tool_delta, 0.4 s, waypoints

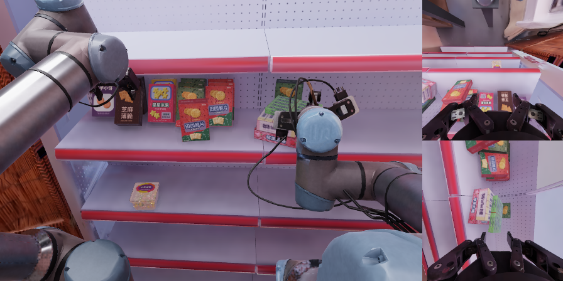R 255 404 727, 25 40 88, 11 -92 38, 55. L -269 333 748, 6 88 47, -99 1 11, 87. Camera 540, -2 54 84, 100 4 0

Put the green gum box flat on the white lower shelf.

R501494578471495502499 L500500500500500500501
